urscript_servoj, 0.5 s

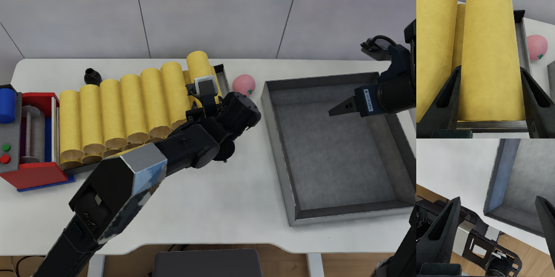R joints -3 117 -130 89 25 -14, 344 -280 307, 27 41 -87, 31 -90 -32, 75. L joints -49 141 -111 16 46 -44, 452 -16 175, 87 10 -49, 17 -98 11, 54. Camera -7 3 863, 47 -2 -88, -2 -100 1
servoj([-0.0483, 2.0415, -2.2728, 1.5576, 0.4406, -0.2505]) # right
rq_move(58) # right
servoj([-0.8618, 2.4525, -1.9354, 0.2713, 0.8006, -0.7643]) # left
rq_move(113) # left

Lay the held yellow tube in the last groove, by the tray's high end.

rq_move(55) # right
servoj([-0.8659, 2.4411, -1.9321, 0.2791, 0.8030, -0.7684]) # left
rq_move(73) # left
